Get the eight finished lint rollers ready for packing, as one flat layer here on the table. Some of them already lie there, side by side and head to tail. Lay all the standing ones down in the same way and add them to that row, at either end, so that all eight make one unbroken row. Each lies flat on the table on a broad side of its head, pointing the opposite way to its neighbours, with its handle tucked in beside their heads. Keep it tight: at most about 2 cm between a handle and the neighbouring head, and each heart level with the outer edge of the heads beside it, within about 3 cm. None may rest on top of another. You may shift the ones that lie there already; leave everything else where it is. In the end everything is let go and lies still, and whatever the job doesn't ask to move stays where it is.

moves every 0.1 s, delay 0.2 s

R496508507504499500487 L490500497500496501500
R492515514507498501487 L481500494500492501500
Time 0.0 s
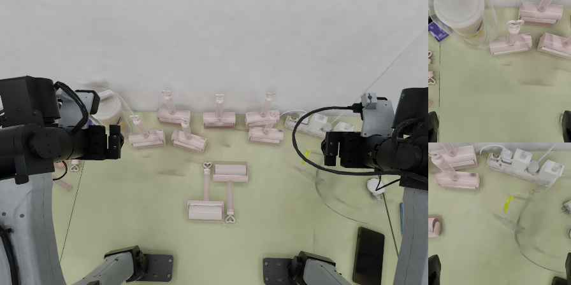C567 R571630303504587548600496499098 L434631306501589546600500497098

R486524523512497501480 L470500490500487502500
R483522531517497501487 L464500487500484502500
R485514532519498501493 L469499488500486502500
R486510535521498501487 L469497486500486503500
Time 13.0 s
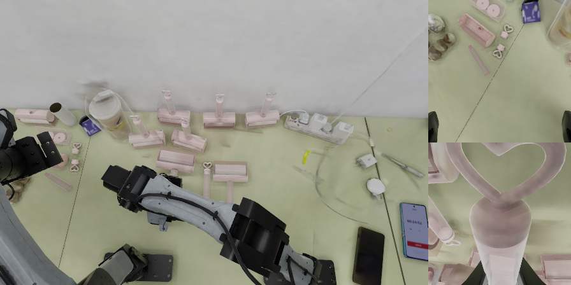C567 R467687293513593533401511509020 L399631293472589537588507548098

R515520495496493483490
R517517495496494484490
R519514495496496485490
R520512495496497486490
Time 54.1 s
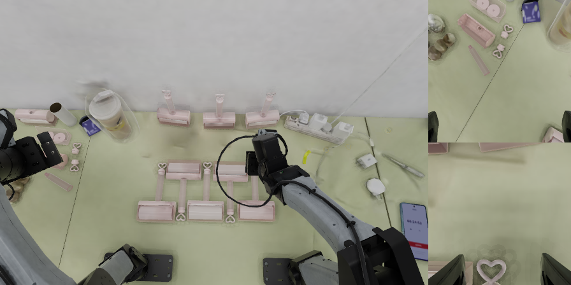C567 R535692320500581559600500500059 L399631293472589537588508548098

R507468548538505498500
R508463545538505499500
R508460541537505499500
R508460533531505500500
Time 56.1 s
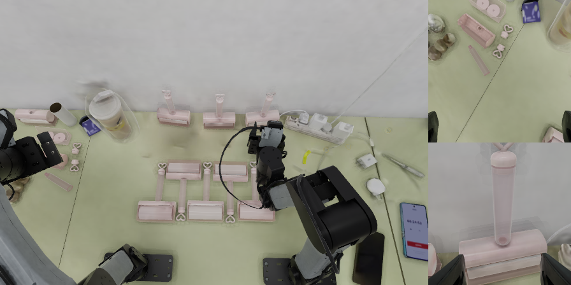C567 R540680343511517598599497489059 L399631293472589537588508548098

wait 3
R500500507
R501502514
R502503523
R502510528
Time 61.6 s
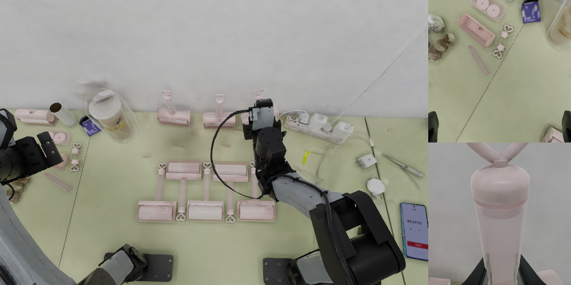C567 R530661348500515599597476503020 L399631293472589537588508548098

R474511491492492479490
R470504492494491479490
R474499494496492483490
R468498491496490482490
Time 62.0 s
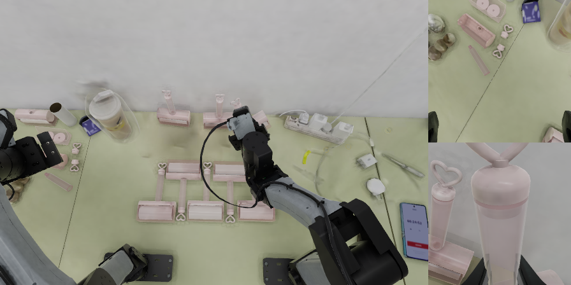C567 R520665343493524597588456517020 L399631293472589537588508548098

R469500490496490481490
R474501493496492483490
R469502490496490483490
R468504488495489481490
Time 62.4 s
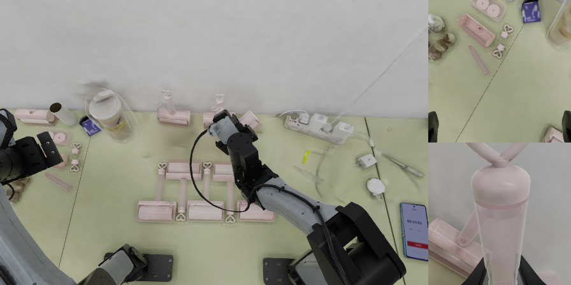C567 R509665340486528595578444529020 L399631293472589537588508548098

R474504490496491483490
R470506488496489482490
R469509488495489480490
R475509490495491483490
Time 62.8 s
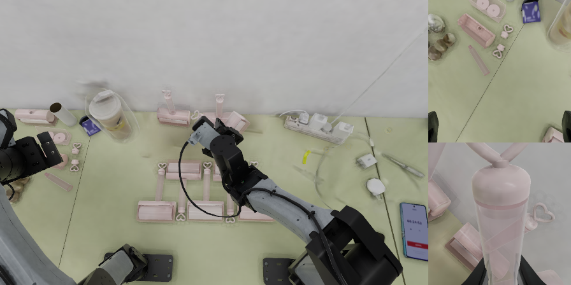C567 R498664336478533592565435538020 L399631293472589537588508548098

R470512489495489481490
R470518488494488478490
R476520491494490481490
R472519490494488480490
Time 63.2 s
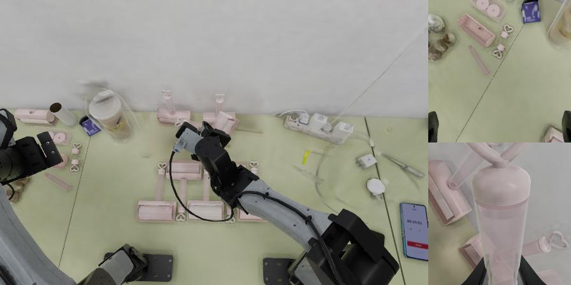C567 R488662332472537589551427546020 L399631293472589537588508548098

R471519491494486479490
R464519490493483477490
R460520487493480476490
R462522485492479475490
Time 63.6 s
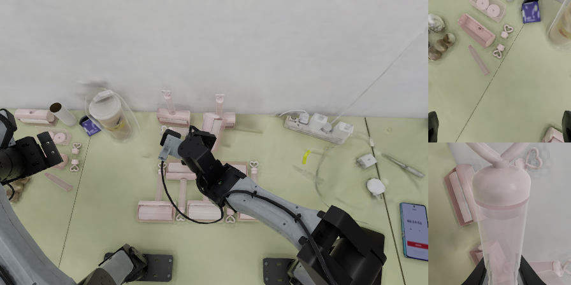C567 R478664329468543584533422553020 L399631293472589537588508548098

R465524485492478474490
R468526484492478474490
R469527483492477474490
R472528481492477474490
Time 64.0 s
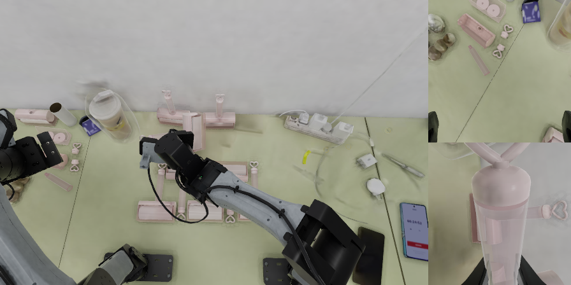C567 R465665326461552576508420559020 L399631293472589537588508548098

R473529480492477474490
R475529479492476474490
R476530479491476474490
R479531478491476474490
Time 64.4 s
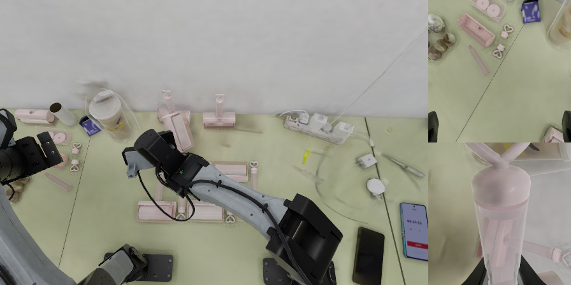C567 R453667321457563564477423560020 L399631293472589537588508548098

R482532476491476474490
R485533474492475474490
R487534473492475474490
R489535473492474475490
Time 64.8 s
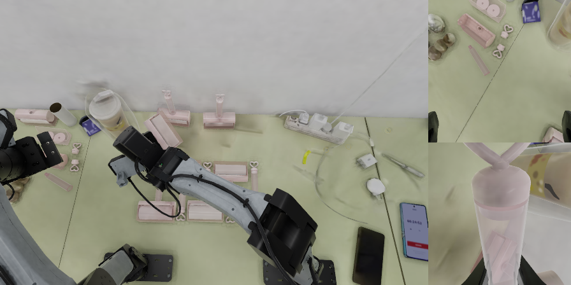C567 R445669318456572554455430555020 L399631293472589537588508548098

R491535473491474475490
R495536471491474475490
R497536470491474475490
R499538468492474474490
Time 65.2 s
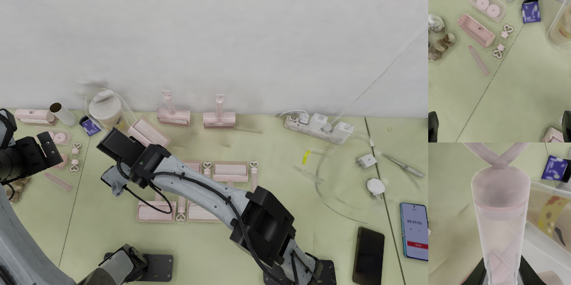C567 R438673313458580543432441544020 L399631293472589537588508548098

R501539468492473474490
R503542467492473475490
R506542468492474476490
R510538474493480479490
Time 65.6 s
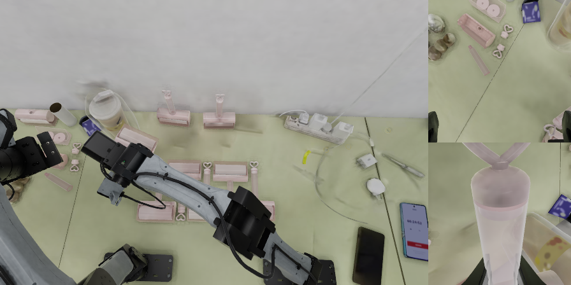C567 R432678307462587532415454526020 L399631293472589537588508548098

R510534476493485482490
R511531478494489484490
R510528479494491486490
R510527480495492487490
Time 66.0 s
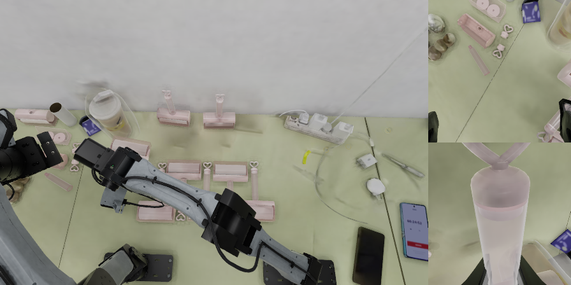C567 R430683301468592524407465510020 L399631293472589537588508548098

R511527482495493488490
R510526484495494488490
R510527485495494488490
R510528485495494488490
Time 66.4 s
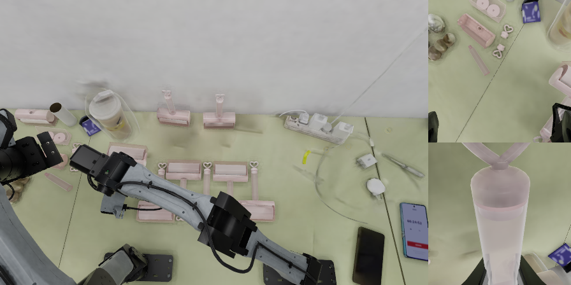C567 R429685298470593522405468505020 L399631293472589537588508548098

R513527486495496488490
R513523489495497489490
R513521491495498490490
R513520493496498491490
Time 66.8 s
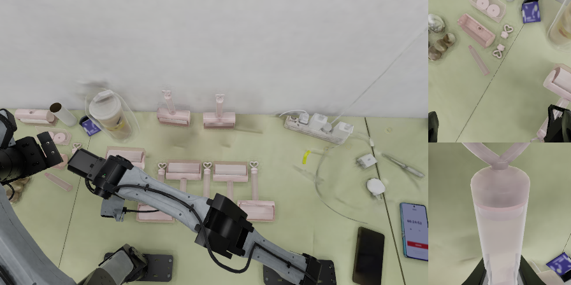C567 R428687295471594521404471501020 L399631293472589537588508548098

R514521492495498490490
R514521492495498490490
R514520493496499491490
R512515493496499493490
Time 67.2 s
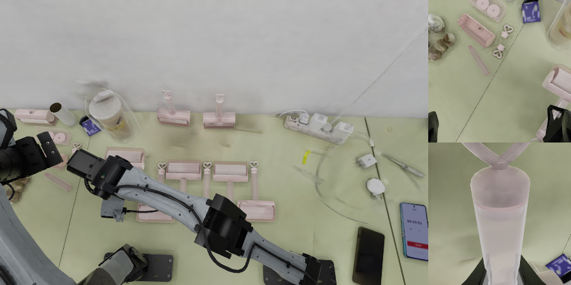C567 R428688295472594520404472501020 L399631293472589537588508548098

R508507495497500496490
R505503497498500498490
R503502498
R501502499
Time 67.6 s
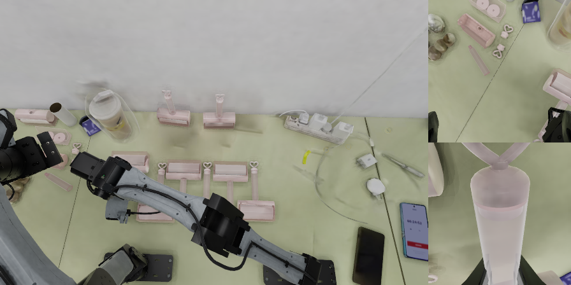C567 R431691294478596517402478501020 L399631293472589537588508548098

hold
hold
hold
R499498501
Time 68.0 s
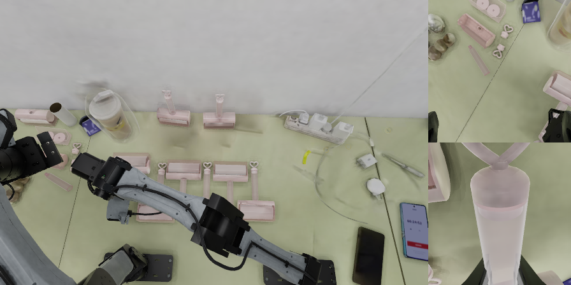C567 R432692293479596516402479501020 L399631293472589537588508548098

R499498501
R499497501
R498496501
R498495501
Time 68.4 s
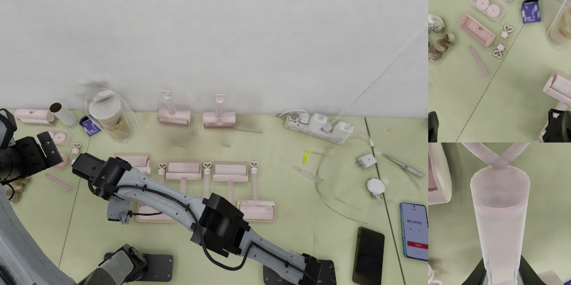C567 R432693293480597516402479501020 L399631293472589537588508548098

R498495501
R498495501
R498501500
R498506499
R499514498501500502490
R500517497
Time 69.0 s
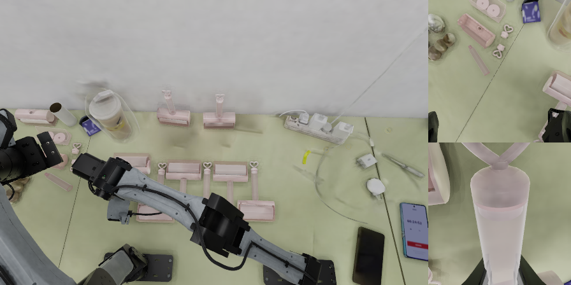C567 R432694293479596516402479501020 L399631293472589537588508548098

R499512497502500503490
R495503500503500506490
R494496502503500507490
R498498502502500505490
